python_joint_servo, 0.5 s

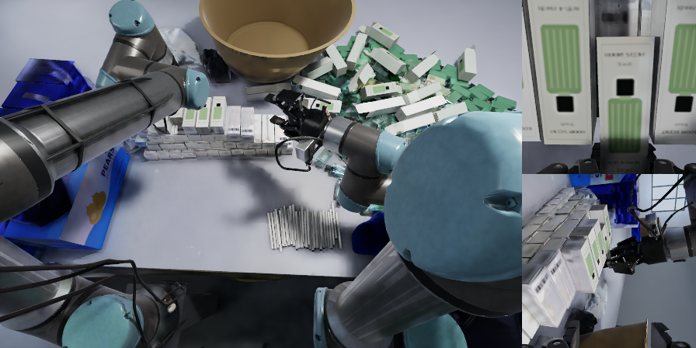R joints 83 -74 139 -217 -33 66, 500 -6 238, 59 76 -27, 17 20 96, 67. L joints 74 -73 105 -136 -86 -17, 638 281 139, 26 1 -97, -3 100 0, 38. Camera 76 1 750, 42 3 -91, 3 -100 -2
right.servo_j([1.440, -1.287, 2.434, -3.788, -0.583, 1.153])
right.gripper.move(0.067)
left.servo_j([1.299, -1.272, 1.832, -2.381, -1.496, -0.291])
left.gripper.move(0.038)

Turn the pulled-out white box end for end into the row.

right.gripper.move(0.068)
left.servo_j([1.300, -1.342, 1.746, -2.226, -1.496, -0.290])
left.gripper.move(0.000)
